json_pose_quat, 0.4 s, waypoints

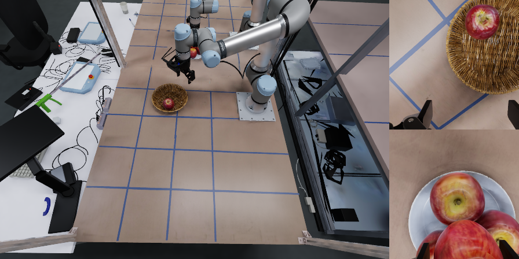R 450 -172 100, 0 0 -100, -95 -32 0, 81. L 506 351 224, 0 0 -100, 77 -64 0, 88. Camera 452 1122 1017, -2 -47 -88, -100 -2 3
{"right": {"position": [0.450, -0.172, 0.100], "rotation": [0.003, 0.812, -0.584, -0.001], "gripper": 0.081}, "left": {"position": [0.506, 0.351, 0.224], "rotation": [0.002, -0.905, -0.426, -0.001], "gripper": 0.088}}

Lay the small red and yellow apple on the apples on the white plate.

{"right": {"position": [0.451, -0.172, 0.166], "rotation": [0.002, 0.812, -0.584, 0.000]}, "left": {"rotation": [0.001, -0.905, -0.426, -0.002]}}
